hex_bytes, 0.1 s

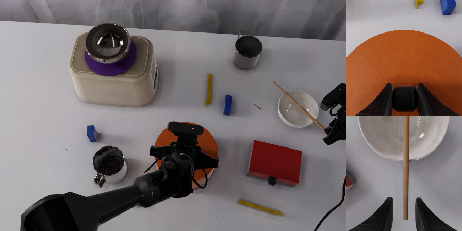R 424 881 388, -15 97 19, 78 0 62, 23. L 33 878 330, 11 80 58, 98 1 -20, 24. Camera 981, 0 90 44, 100 0 0

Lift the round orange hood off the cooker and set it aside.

800800800800800800C2081D7FE7C77D87EC802FFF
